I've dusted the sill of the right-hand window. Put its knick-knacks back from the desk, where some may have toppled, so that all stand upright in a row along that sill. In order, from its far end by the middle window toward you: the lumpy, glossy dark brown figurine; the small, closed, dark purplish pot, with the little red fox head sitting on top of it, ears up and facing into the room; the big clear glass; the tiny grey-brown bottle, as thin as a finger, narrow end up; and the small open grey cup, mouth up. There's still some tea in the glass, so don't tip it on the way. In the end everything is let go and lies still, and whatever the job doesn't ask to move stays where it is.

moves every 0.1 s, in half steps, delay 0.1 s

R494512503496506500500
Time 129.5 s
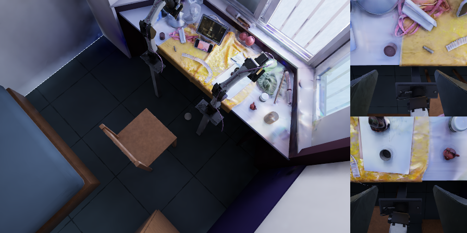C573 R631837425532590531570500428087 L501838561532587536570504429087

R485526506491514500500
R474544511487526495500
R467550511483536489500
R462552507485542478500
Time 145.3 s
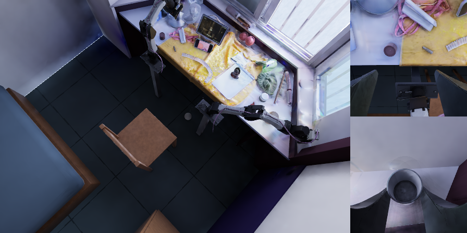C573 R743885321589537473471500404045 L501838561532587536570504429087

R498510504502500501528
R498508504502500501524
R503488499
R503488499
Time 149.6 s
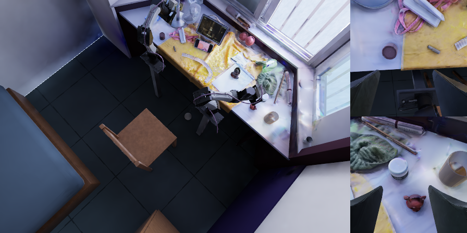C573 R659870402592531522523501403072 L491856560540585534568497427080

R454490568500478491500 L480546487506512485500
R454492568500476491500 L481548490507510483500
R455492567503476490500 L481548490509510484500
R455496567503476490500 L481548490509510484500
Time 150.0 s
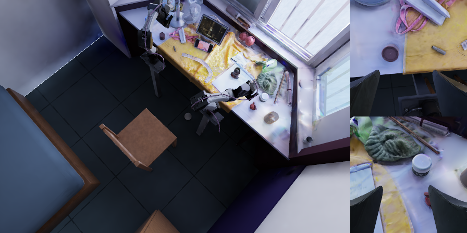C573 R652872414588530537538501408072 L486864560546582536567495426080

R458494568503476490500 L482548488509510484500
R462490570504474488500 L482548490511510483500
R463490569506476489500 L484546491511508483500
R464496571505476491515 L484546491513508484500
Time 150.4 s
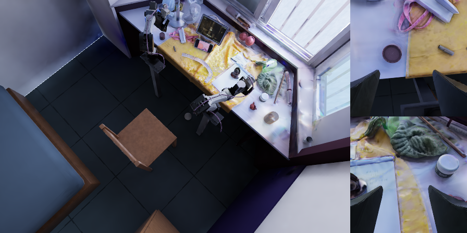C573 R644874426581529551554501416072 L481874559551577539567494426080

R464504571505476491515 L484546491516506484500
R466508571504476493509 L484546491516506484500
R467512569503478495500 L484546491518506484500
R468512571504478493500 L486546492519504485500
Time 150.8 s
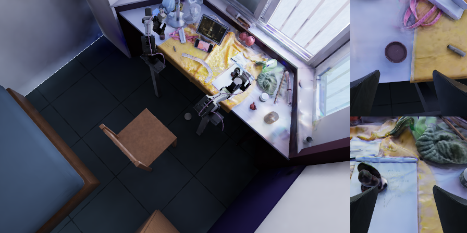C573 R638877439572526565567501426086 L476883558554571545568495427080

R469512570506480494500 L486546492519504485500
R475516564505482496500 L489540492518504487500
R481512556504486497500 L492534493517504489500
R484508546502490496500 L496526495516504491500
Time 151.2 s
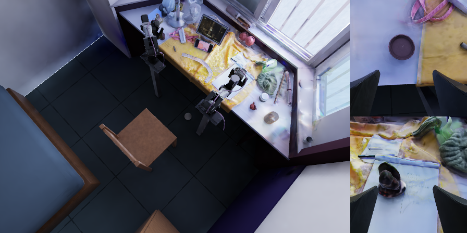C573 R633882451563524574576501435086 L472891558556565552569497428080

R488500539505492496500 L497518496515504490500
R493492535506494494500 L500514496512504491500
R496490528506496494500 L502512496511504492500
R498484521506498494500 L505508498510504494500
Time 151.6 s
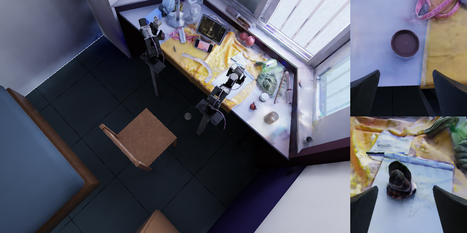C573 R631886457558525578580501440086 L470895557557560556570499429080

R501480519506500494500 L505504498507504495500
R500480521508500493500 L504504497507504495500
R501480523508498493500 L501504498507502495500
R501482523506498494500 L502506496507502495500
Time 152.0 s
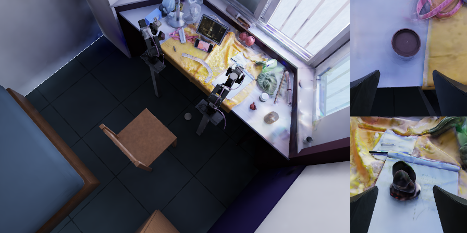C573 R630888459556525579581501442086 L469896557557559557570501429080

R502482522506498494500 L504506497506502494500
R503472520508500493500 L505504498506502494500
R505468516508500493500 L505500498506502494500
R506466515508502493500 L506500497503504495500
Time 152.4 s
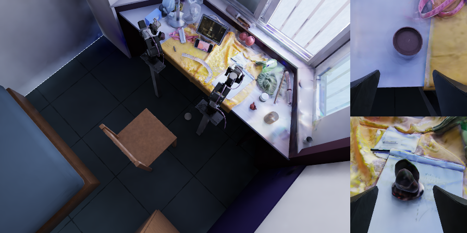C573 R629890460555526579582501443086 L469897557557558558571502429080

R509466514509502491500 L508500498503504495500
R509466514509502491500 L508500498503504495500
R507468513508502493500 L506500497
R506472510506502494500 L504500497
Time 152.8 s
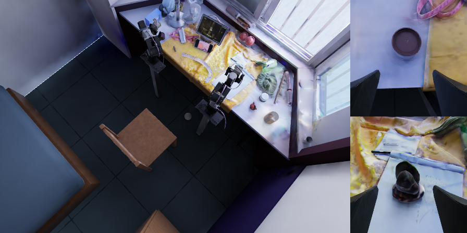C573 R629889461555525580582501443086 L469897557559556558570501428080

R507472508506500494500
R507476508505500496500
R504480505
R504486502
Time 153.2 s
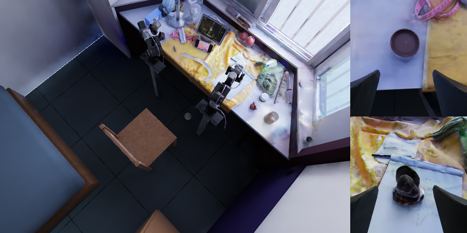C573 R630887462556523580582501442086 L470897557560555558569501428080

R502494501
hold
hold
hold
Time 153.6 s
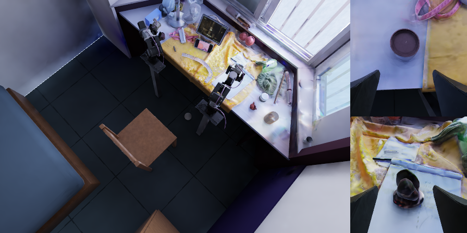C573 R630885462556521580582501442086 L470897557560555558569501428080

hold
hold
R502508501 L503504504
R505516503 L507510508
R511538508 L519520519
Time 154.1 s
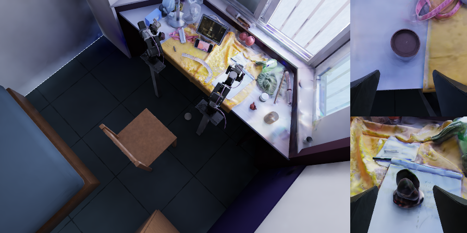C573 R630885462556521580582501442086 L470897558560554559569503428080

R515560510 L530532525
R515578510 L535540523489496499500
R514580508494500503500 L534544521485492499500
R510576507494498503500 L529542518485490499500
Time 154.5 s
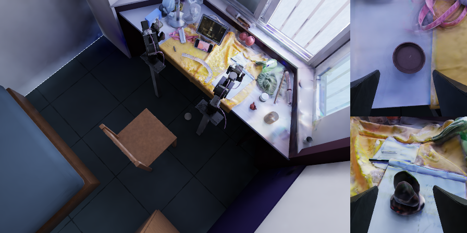C573 R633892466557519580582501442086 L474901563561552559566506425080

R510570507 L526536519487488500500
R504546505 L515526510488490501500
R501530498 L505516503489490499500
R499512497500500500473 L499508502493492501482
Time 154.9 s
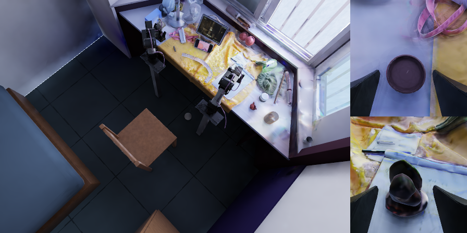C573 R634901467556521580582501442086 L478906566561554558568503426080

R499510497500500500473 L499504502496494503482
R498514495497500501485 L499502502496496503490
R498514495
R498512495
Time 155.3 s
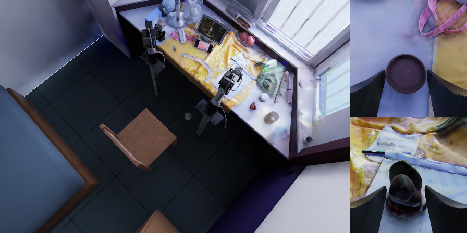C573 R634901467556520580582501442060 L478907566560555558569501428062

R500508496
R500506496499500502460 L501498503500498500460
R500504496499500502460 L501498503500500500460
R497506496499500502460 L501498503502500501460
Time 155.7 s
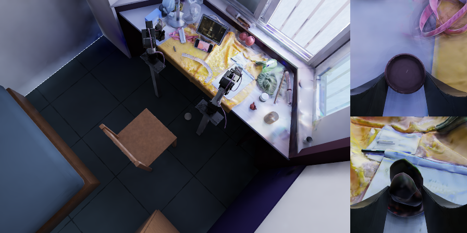C573 R634901467556520580582500443049 L478907566559556558570501428049

R497504496499500502460 L501498503502500501460
R497506496499500502460 L499498502502500501460
R497506496
R497504496
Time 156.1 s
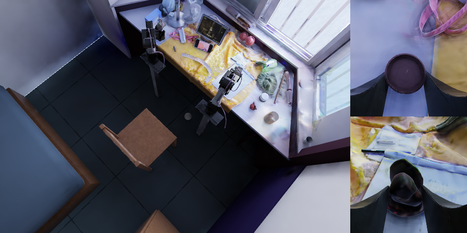C573 R634901467556520580582500443049 L478907566559556558570501428049

R497494496 L499486502
R497484496 L499476502
R499456497 L500450504
R500430500 L500424513
R503404504505500496490 L500400525512502499490
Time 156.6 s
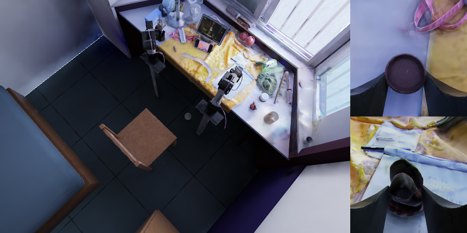C573 R633901466555526579582501442049 L478906563558560556570497429049

R507380513512500491490 L501392528514502499490
R514378521517500486490 L500410525513502498490
R516388525518500487490 L502430522513502498490
R512420520515500490490 L502454517510502499490
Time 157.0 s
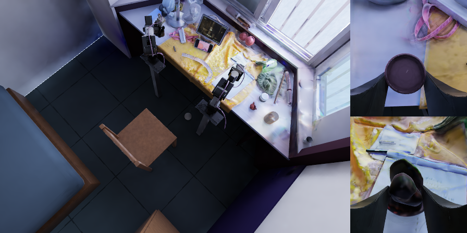C573 R633892464555528579582501442049 L478893565558559557571499429049

R509438516512500491490 L502466513508502498490
R509446516512500491490 L502472513508502498490
R509446516512500491490 L502472513508502498490
R511444517512500491490 L502472513508502498490
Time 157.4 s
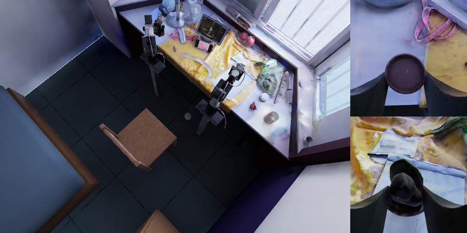C573 R633890465555528579582501442049 L478892565558559557571499429049

R511444517512500491490 L502472513508502498490
R509452514511500492490 L503476511506502497490
R503472506507500495490 L504486505
R501490503 L504494500
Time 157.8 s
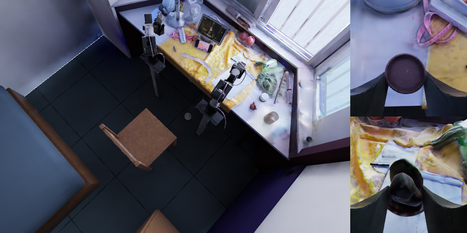C573 R634884467556522580582501442049 L478889566558557559570502429049

R499496502 L503496499
R499496502
hold
hold
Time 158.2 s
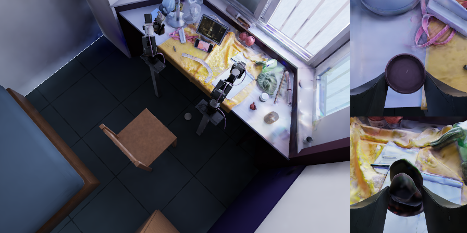C573 R634884467556522580582501442049 L479888566559556558570501428049

hold
hold
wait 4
R509500496 L512500491501502503490
R518498492499504502490 L523500483501506503490
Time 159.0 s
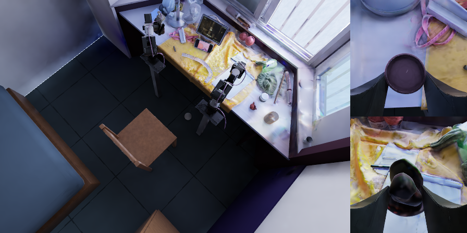C573 R634883467556521580582501442049 L479888566559556558570501428049

R538496480499508502490 L546500466499510502490
R554492472500512500490 L561506451497510501490
R560494469497514501490 L565514442493508501490
R560498469497512501490 L561526438488506501490
